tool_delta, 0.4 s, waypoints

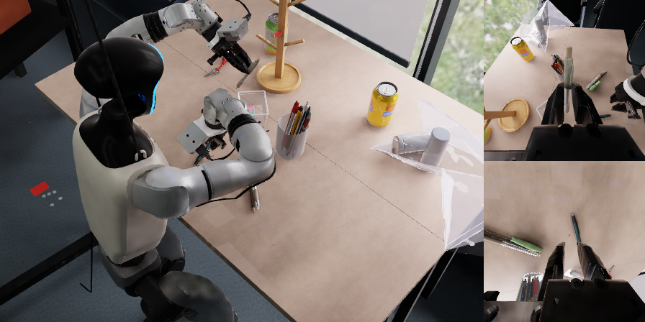R -74 987 872, -16 97 17, -68 -24 69, 19. L 16 847 982, 69 58 -42, -55 6 -83, 10. Camera 1069, 0 77 64, 100 0 0

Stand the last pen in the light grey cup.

R506516516514495478499 L520488493506510487490
